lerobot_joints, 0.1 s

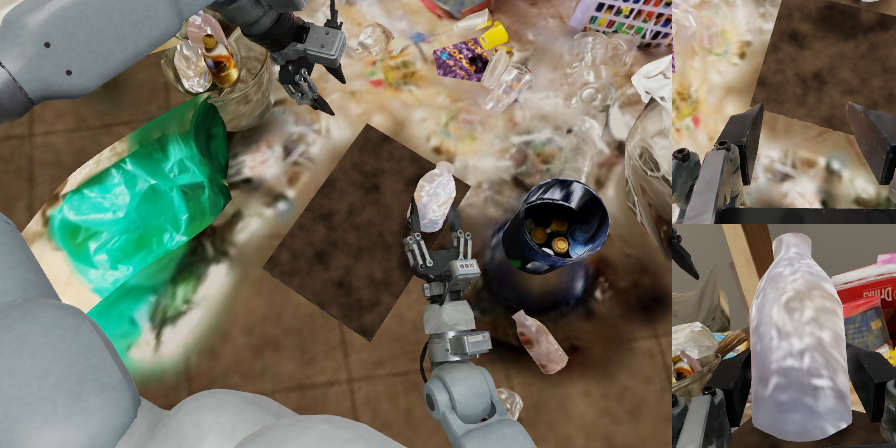R joints -59 66 -27 82 30 35 9, 456 67 285, 82 57 10, 57 -79 -22, 58. L joints 0 -25 37 -86 -23 23 69, 503 266 378, 12 -49 -86, -98 -20 -3, 54. Camera 113 52 1189, 25 14 -96, 48 -88 0
{"right_j1.pos": -59.3, "right_j2.pos": 66.2, "right_j3.pos": -26.5, "right_j4.pos": 82.3, "right_j5.pos": 30.2, "right_j6.pos": 34.6, "right_j7.pos": 8.5, "right_grip.pos": 57, "left_j1.pos": 0.1, "left_j2.pos": -24.7, "left_j3.pos": 37.2, "left_j4.pos": -86.4, "left_j5.pos": -23.3, "left_j6.pos": 23.0, "left_j7.pos": 69.1, "left_grip.pos": 53}

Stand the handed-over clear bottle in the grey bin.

{"right_j1.pos": -57.4, "right_j2.pos": 68.9, "right_j3.pos": -24.3, "right_j4.pos": 76.8, "right_j5.pos": 28.9, "right_j6.pos": 38.0, "right_j7.pos": -0.1, "right_grip.pos": 17, "left_j1.pos": 3.2, "left_j2.pos": -25.4, "left_j3.pos": 35.3, "left_j4.pos": -84.4, "left_j5.pos": -31.4, "left_j6.pos": 23.5, "left_j7.pos": 67.7, "left_grip.pos": 54}
